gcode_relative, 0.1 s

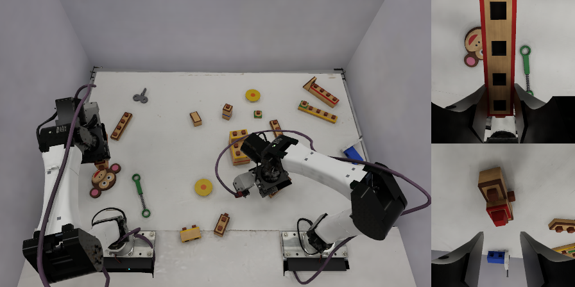R 195 -197 96, 7 -10 -99, 91 42 2, 47. L 219 360 197, 42 10 -90, 23 -97 0, 32. Camera -167 21 965, 49 -1 -87, 0 -100 1

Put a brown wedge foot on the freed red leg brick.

T1 G91 G1 X-1.7 Y0.9 Z1.2 A0.8 B1.1 C-3.7 S57.6
T2 G91 G1 X0.0 Y0.0 Z0.0 A0.0 B0.0 C0.0 S0.0
